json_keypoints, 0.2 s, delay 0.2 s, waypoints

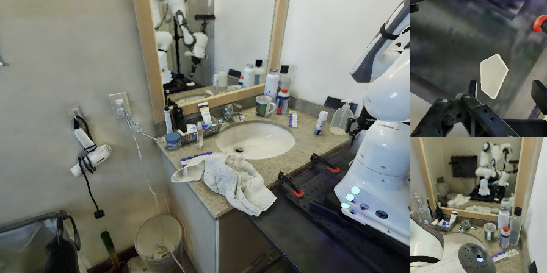R 109 -229 81, -17 30 -94, 86 51 1, 68. Camera -103 602 523, 73 -45 -52, -54 -84 -3
{"arm": {"points": [128.5, -266.0, 193.6, 70.8, -251.7, 80.5, 146.4, -207.3, 81.5]}}

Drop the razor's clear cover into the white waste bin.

{"arm": {"points": [120.5, -252.6, 150.5, 62.0, -239.6, 37.8, 137.3, -195.7, 37.5]}}
